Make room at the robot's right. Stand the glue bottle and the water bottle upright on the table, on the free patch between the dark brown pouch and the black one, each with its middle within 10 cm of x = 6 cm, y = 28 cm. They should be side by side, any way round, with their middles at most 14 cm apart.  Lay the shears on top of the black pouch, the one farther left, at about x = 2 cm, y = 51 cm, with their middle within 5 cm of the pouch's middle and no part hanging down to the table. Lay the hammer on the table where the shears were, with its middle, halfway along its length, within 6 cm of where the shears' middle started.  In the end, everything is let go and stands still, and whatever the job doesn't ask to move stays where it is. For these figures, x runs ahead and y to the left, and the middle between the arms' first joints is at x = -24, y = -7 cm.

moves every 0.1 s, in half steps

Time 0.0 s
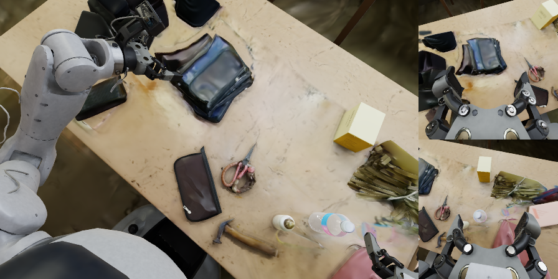C575 R603649232534560573591499458121e546661137 L476648345567560543555499416121e386656276

L513514482498500504460
L528526465494502508460
L548544438490506515471e484472526
L560552426488506520490e486462544
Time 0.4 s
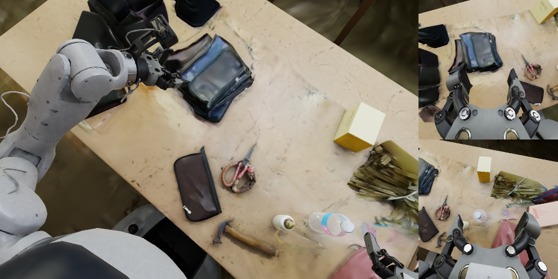C575 R603649232534560573591499458121e546661137 L483654337563567539555498416081e387654279

L567566411487508527500
L574570404484508529500
L582568400482510531500e573478568
L583568402482512534500e576444591
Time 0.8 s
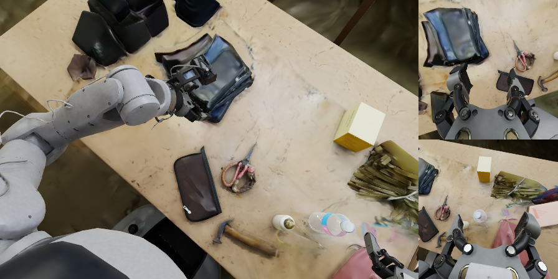C575 R603649232534560573591499458121e546661137 L498669317549583526551497414080e397649291

L574572407485512536500
L571574413485510536500
L571576413485510536500e625438555
L571578415486510535500e634452530
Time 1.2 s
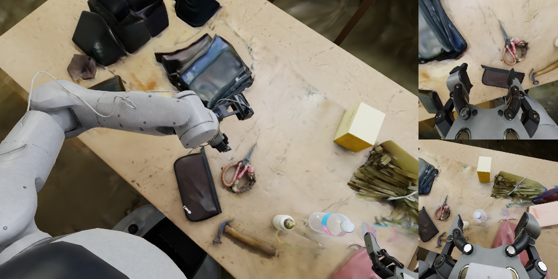C575 R603649232534560573591499458121e546661137 L512685298527596512547498412080e418638304

L564576425489508529500
L557574435491508525500
L544570444492506521500
L535564456492504518500e576496478
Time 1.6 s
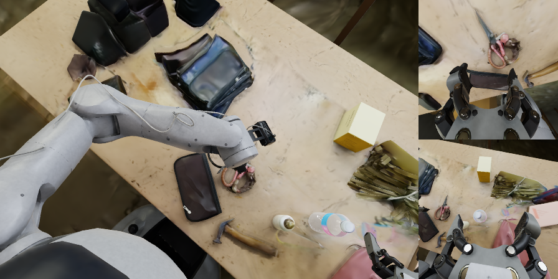C575 R603649232534560573591499458121e546661137 L522700285511599504543499409080e438637301

L523554469494502514500e556488486
L517542483498502510500
L509522492
L504508496
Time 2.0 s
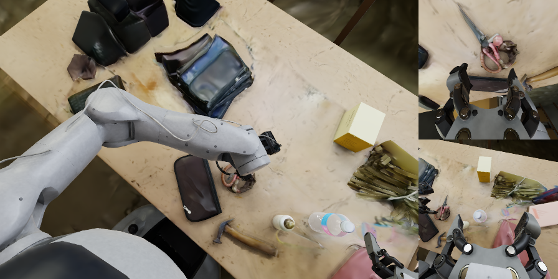C575 R603649232534560573591499458121e546661137 L525706282505600502541500409080e446636298

hold
hold
hold
L500518497
L503534497
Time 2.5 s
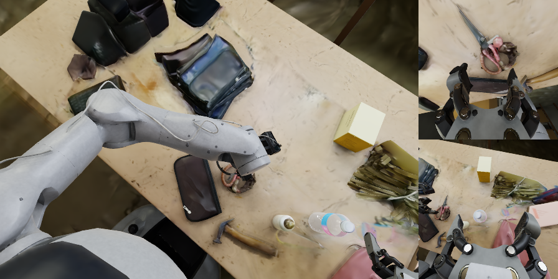C575 R603649232534560573591499458121e546661137 L526708282506600502541500409080e446637298

L500548497
L500550497500498500500e509502495
L499548499e509498497
L498540504
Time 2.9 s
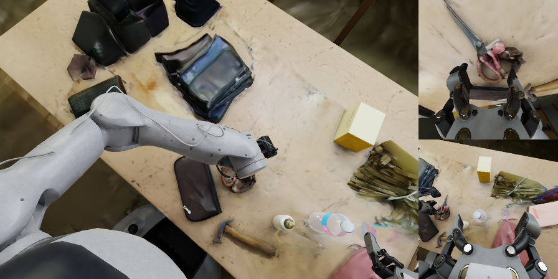C575 R603649232534560573591499458121e546661137 L526718282506600502542500409080e447639296

L500532503
L497530497
L497524500
L497520500
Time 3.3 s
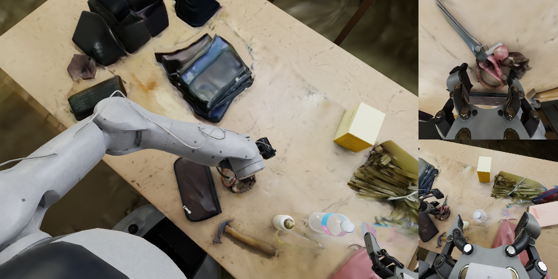C575 R603649232534560573591499458121e546661137 L526723282506600502542500409080e447640295

L500510500e506494503
L499504499e506490503
L501498504
hold
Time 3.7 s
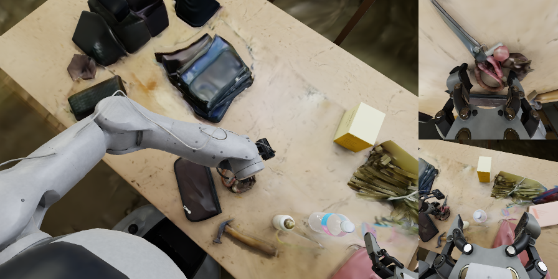C575 R603649232534560573591499458121e546661137 L526724281505600502542500409080e448640295

hold
hold
L500500503500500500463
L500500500500500500463
L500500500500500500474
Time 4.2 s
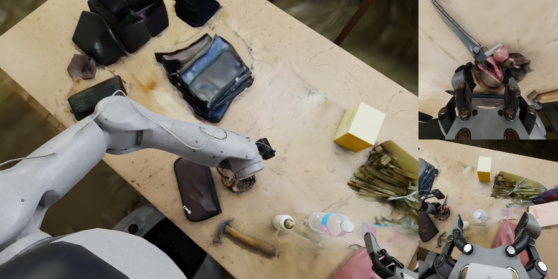C575 R603649232534560573591499458121e546661137 L526724281505600502542500409063e448639295

L500500500500500500480
L500500500500500500480
L500500500500500500480
L500484500
L500470500
L501450501
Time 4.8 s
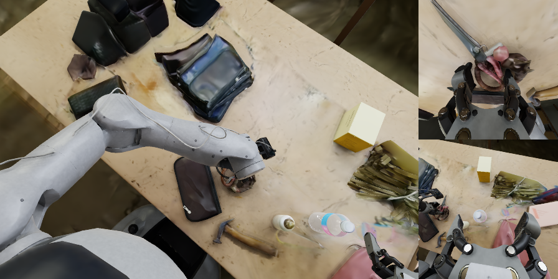C575 R603649232534560573591499458121e546661137 L526721281505600502542500409063e448638296

L503438500
L504438502
L504444502e505458523
L504466502e505468514
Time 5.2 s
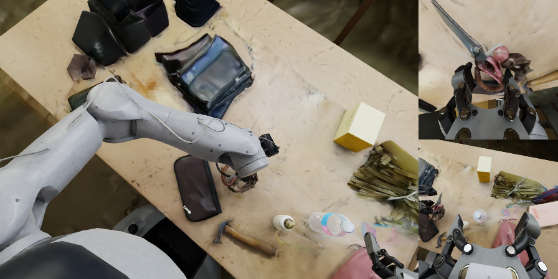C575 R603649232534560573591499458121e546661137 L526710281505600502542499409063e447632300

L506486506
L501498501
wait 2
L481486509
L463474519
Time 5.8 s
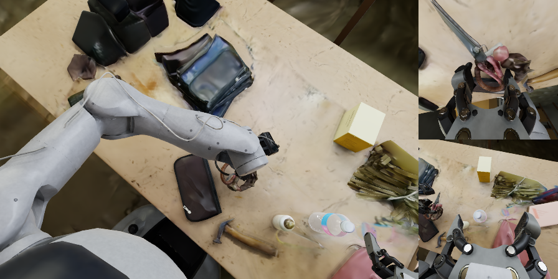C575 R603649232534560573591499458121e546661137 L524708283505600502542500409063e445630302

L437464535
L418458542
L397464554500502500490e398452544
L387470558e386448537
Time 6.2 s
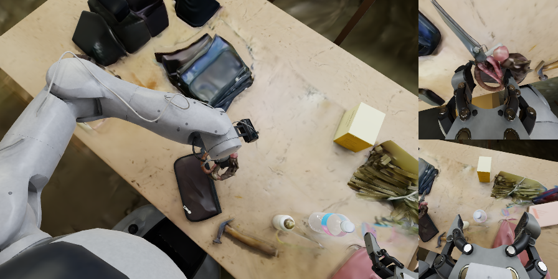C575 R603649232534560573591499458121e546661137 L506701291505600502541499409063e427624310

L378484566
L378494564
L375500561500502500490
L374500559
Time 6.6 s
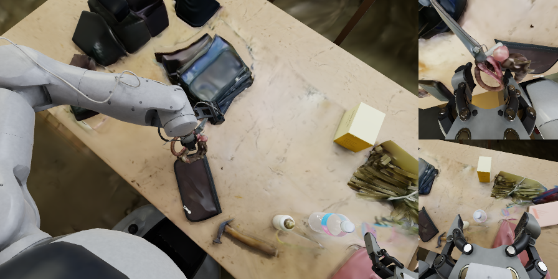C575 R603649232534560573591499458121e546661137 L482699304506600502539500408063e403616311

L374500559
L375500561500500503490
L375500561
L374502562
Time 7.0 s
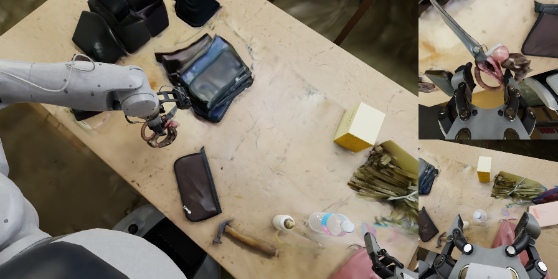C575 R603649232534560573591499458121e546661137 L458699317505600502537500407063e382608304

L373502561500498500490
L373502561
L371500562501500501490
L371500565
